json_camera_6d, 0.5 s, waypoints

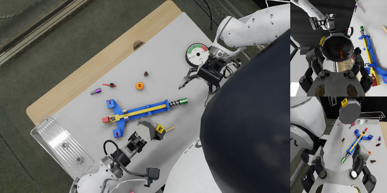R 156 3 885, -53 83 17, -81 -55 21, 95. L 17 109 856, 71 -64 28, -5 35 93, 96. Camera 1082, 0 -18 -98
{"right": {"position": [0.156, 0.003, 0.885], "rotation": [-0.266, 0.030, -0.963, -0.806, -0.554, 0.206], "gripper": 0.095}, "left": {"position": [0.017, 0.109, 0.856], "rotation": [0.699, 0.680, -0.222, -0.047, 0.353, 0.934], "gripper": 0.096}}

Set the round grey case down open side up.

{"right": {"position": [0.261, -0.017, 0.947], "rotation": [-0.509, 0.188, -0.840, -0.690, -0.673, 0.267], "gripper": 0.074}, "left": {"position": [0.021, 0.145, 0.896], "rotation": [0.729, 0.586, -0.353, -0.183, 0.664, 0.725], "gripper": 0.055}}
